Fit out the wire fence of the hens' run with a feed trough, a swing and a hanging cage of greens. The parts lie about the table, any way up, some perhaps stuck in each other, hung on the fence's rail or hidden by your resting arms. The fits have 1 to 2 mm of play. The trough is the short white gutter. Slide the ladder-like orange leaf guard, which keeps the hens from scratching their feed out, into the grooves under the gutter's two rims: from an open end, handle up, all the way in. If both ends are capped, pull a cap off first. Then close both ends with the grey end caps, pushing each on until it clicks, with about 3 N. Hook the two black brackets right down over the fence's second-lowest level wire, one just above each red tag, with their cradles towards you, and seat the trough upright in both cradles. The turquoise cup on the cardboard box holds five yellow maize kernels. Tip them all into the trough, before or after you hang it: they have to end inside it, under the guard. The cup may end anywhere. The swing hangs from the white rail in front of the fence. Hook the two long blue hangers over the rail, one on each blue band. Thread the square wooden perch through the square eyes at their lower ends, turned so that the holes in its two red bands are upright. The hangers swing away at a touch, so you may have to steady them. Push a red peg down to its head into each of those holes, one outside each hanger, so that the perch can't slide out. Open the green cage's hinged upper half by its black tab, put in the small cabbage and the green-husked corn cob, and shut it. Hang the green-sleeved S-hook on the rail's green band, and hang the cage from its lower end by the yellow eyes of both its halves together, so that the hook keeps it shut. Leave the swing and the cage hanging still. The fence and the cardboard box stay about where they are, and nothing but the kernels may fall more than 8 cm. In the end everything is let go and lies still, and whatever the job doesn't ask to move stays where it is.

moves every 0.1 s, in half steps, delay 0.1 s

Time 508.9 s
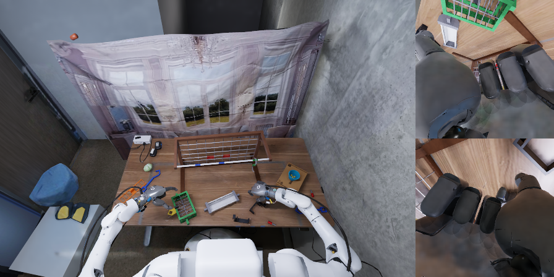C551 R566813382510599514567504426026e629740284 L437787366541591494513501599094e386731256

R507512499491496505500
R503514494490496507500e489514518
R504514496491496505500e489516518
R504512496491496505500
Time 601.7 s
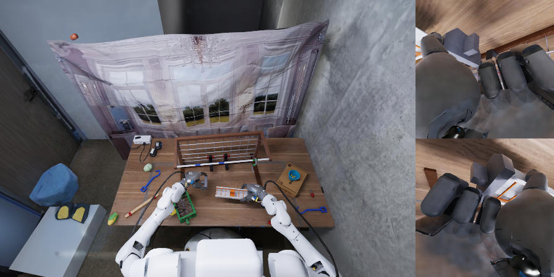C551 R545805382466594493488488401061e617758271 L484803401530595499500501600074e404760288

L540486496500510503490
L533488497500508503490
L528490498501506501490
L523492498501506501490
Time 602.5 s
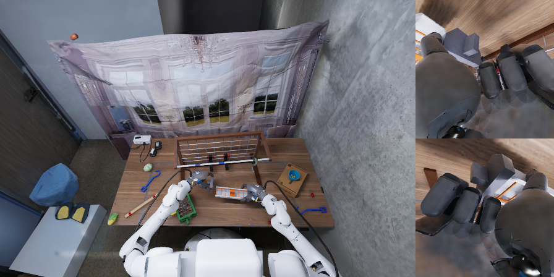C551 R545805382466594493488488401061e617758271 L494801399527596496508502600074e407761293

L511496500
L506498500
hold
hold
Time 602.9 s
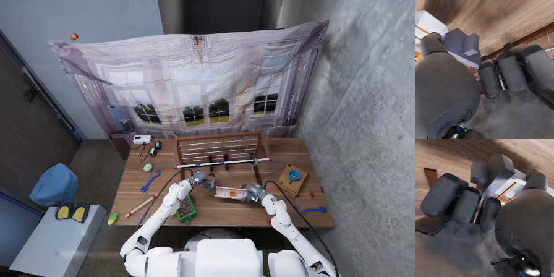C551 R545805382466594493488488401061e617758271 L495801399527596496510502600074e407761294

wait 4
L501510483
L501520469
L500524462
L497516476
L497512481
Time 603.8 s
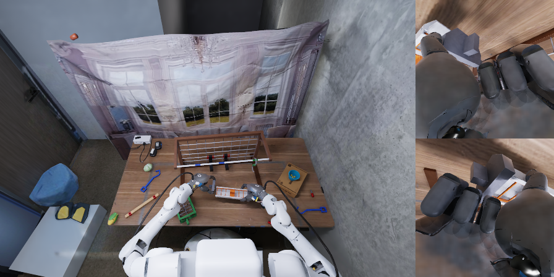C551 R545805382466594493488488401061e617758271 L496803394527596496510502599074e406761290

L496510484
L498512480
L498510483
L496510484
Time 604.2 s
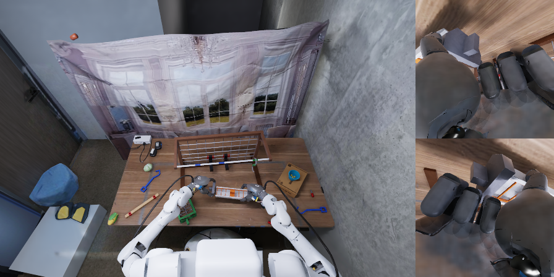C551 R545805382466594493488488401061e617758271 L496805390527596496510502599074e406761288

L496508487
L498508486
L498506489
L497504494
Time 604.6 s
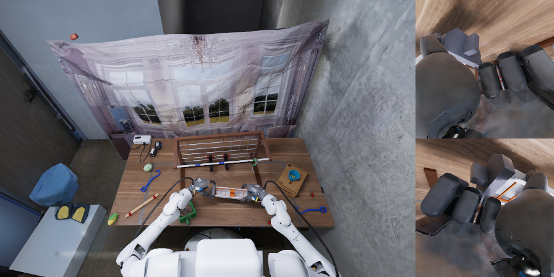C551 R545805382466594493488488401061e617758271 L496806388527596496510502599074e405761286

L496502498
L496502501
L496502501
hold
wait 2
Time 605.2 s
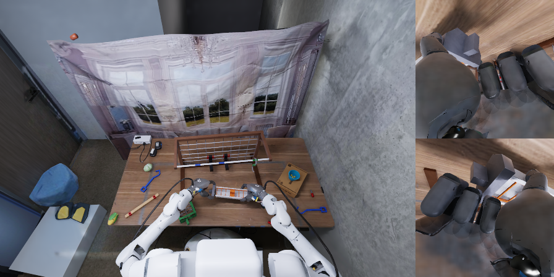C551 R545805382466594493488488401061e617758271 L496806387527596496510502600074e405761285

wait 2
L507500499
L513500499
L516500496
L517498498
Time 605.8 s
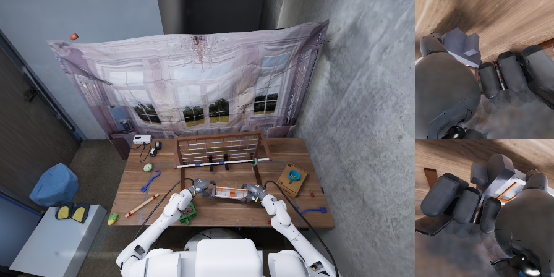C551 R545805382466594493488488401061e617758271 L497807387527596496509502600074e405762285

L517498498
L520496498
L521496497
L521496497
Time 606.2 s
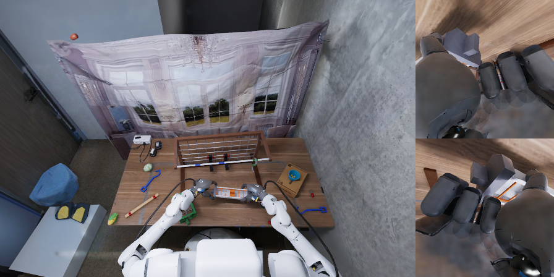C551 R545805382466594493488488401061e617758271 L499807387527596496509502600074e407763286

L523496495
L517496495
L509496498
L509496498
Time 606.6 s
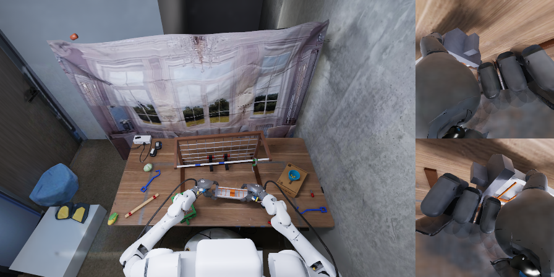C551 R546805382466594493488488401061e617758271 L501807387526596496509502600074e408764286

L509496498
L509496498
L507496496
L507498496
L507498496
L503498497500502497515
L500498497500502497515
L500498497500500497512
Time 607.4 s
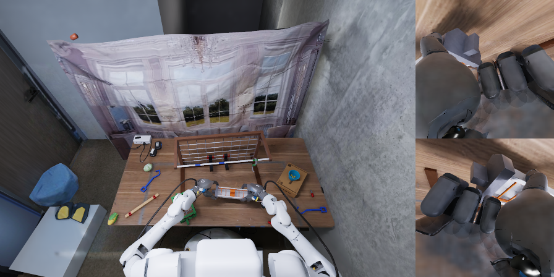C551 R546805382466594493488488401061e617758271 L502807387527596496510502600078e408764286

L494502500
L490504504500498503510
L487502504500500503510
L487502504500500500505
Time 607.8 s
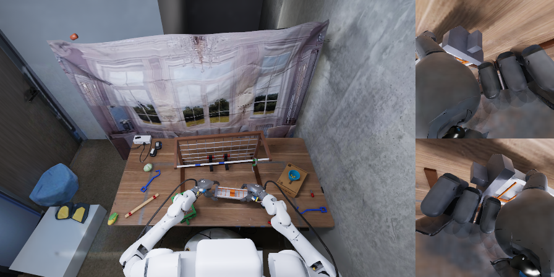C551 R546805382466594493488488401061e617758271 L502806386528596496510501599090e408764286

L490502504
L490506504
L491506502
L491506502
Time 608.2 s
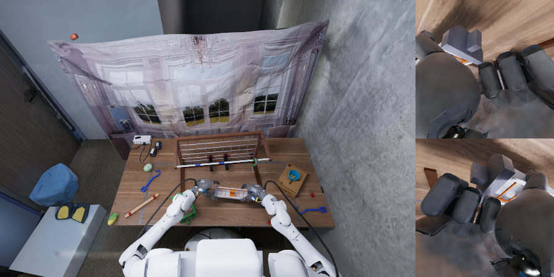C551 R545805382466594493488488401061e617758271 L502806386529596496511501599092e407763286

L491506502
L494504503
L496502501
hold
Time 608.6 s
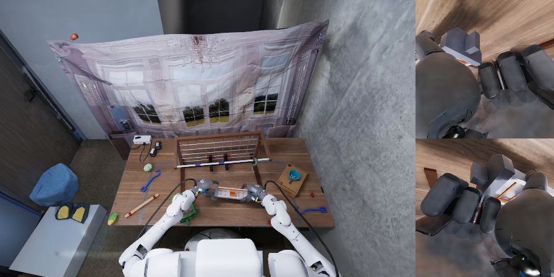C551 R545805382466594493488488401061e617758271 L501807387528596496510501599092e407763286

hold
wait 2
L500476500
L499450499
L504434499
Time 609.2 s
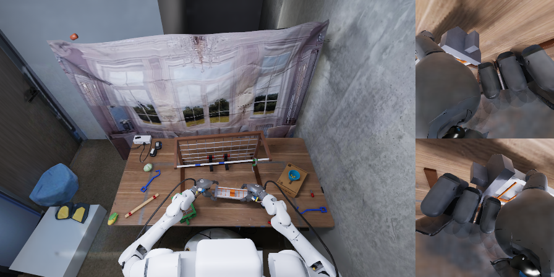C551 R545805382466594493488488401061e617758271 L500805386528596495510502599092e407763286

L508432500502500496500
L537444502501500486476
L555458504501502480476
L545478499501502486492
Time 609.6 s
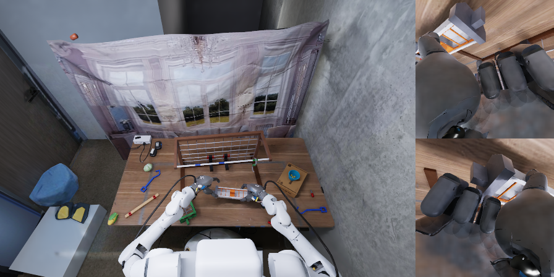C551 R545805382466594493488488401061e617758271 L504793386533594496510501600074e407763287

L541486500499502487481
L542488502498500486480
L544488500498502486494
L528492498499502490500
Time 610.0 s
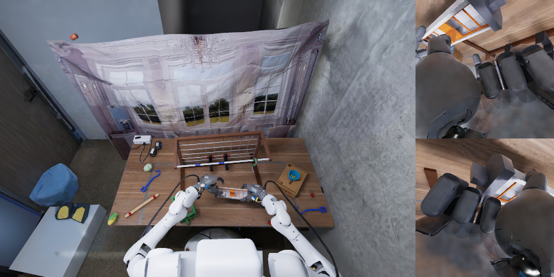C551 R545805382466594493488488401061e617758271 L512791387542591495511501599048e411766288

L523492498499500493480
L523490498499500493479
L524492497499502493494
L521492499499502493500
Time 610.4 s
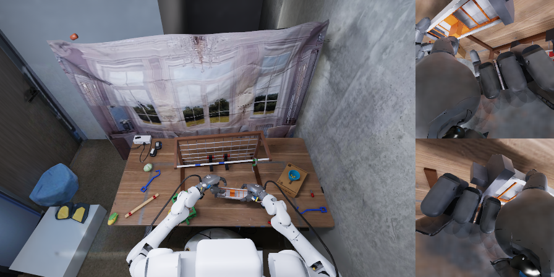C551 R545805382466594493488488401061e617758271 L517789386547588494511501599028e414768288

L518492499499500493500
L518492499500500494500
L517494498500500494500
L514496498
